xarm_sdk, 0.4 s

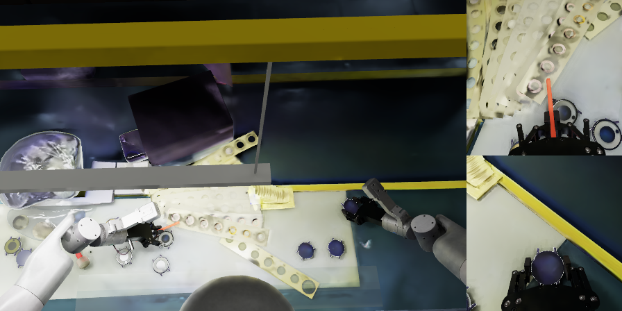R 392 -369 18, 51 47 -72, 68 -73 0, 48. L 341 226 52, 21 -58 -79, -93 -36 2, 6. Camera 79 12 1181, 40 -2 -92, -5 -100 0
right.set_servo_cartesian([392.1, -369.2, 17.6, 179.9, -44.1, 42.8])
right.set_gripper_position(577)
left.set_servo_cartesian([341.2, 226.5, 51.7, 178.7, -38.2, -68.0])
left.set_gripper_position(69)

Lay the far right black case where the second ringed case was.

right.set_gripper_position(503)
left.set_servo_cartesian([380.2, 268.8, 53.2, 178.5, -37.7, -55.0])
left.set_gripper_position(7)
